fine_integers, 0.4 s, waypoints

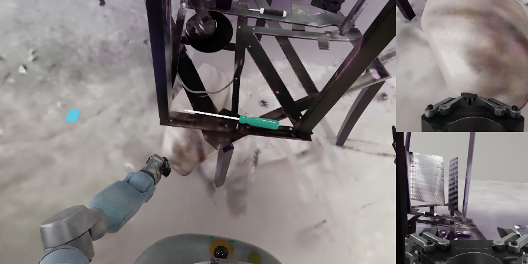R 421 -327 742, 94 26 -23, 27 -96 1, 104. L 440 230 62, 55 -13 -82, -38 -92 -12, 0. Camera 120 59 1384, 32 5 -95, 16 -99 0
42115,-32715,74170,-23206,-3336,-18351,10360,43990,22998,6207,29269,-6389,9291,0

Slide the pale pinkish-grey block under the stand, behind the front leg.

42115,-32715,74170,-23206,-3336,-18351,10360,42879,23411,5732,29183,-6407,9350,0
